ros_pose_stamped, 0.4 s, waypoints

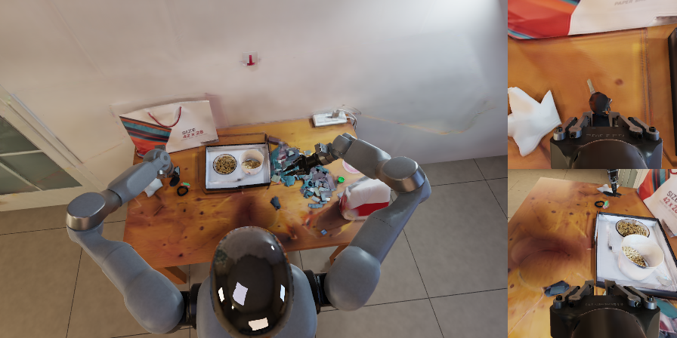R 541 -190 133, 6 75 -66, 100 1 10, 18. L 633 324 56, 31 0 -95, 2 -100 0, 26. Camera -86 -8 1303, 49 -3 -87, -11 -99 -3
right_pose: {position: {x: 0.5408, y: -0.1901, z: 0.1327}, orientation: {x: -0.626, y: -0.661, z: -0.322, w: 0.260}}
right_gripper: {position: 0.0176}
left_pose: {position: {x: 0.6326, y: 0.3236, z: 0.0561}, orientation: {x: 0.987, y: 0.012, z: 0.159, w: 0.000}}
left_gripper: {position: 0.0261}

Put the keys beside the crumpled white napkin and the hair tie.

right_pose: {position: {x: 0.5409, y: -0.1900, z: 0.1329}, orientation: {x: -0.626, y: -0.661, z: -0.322, w: 0.260}}
right_gripper: {position: 0.0179}
left_pose: {position: {x: 0.6732, y: 0.3223, z: 0.0444}, orientation: {x: 0.986, y: 0.002, z: 0.164, w: -0.003}}
left_gripper: {position: 0.0000}
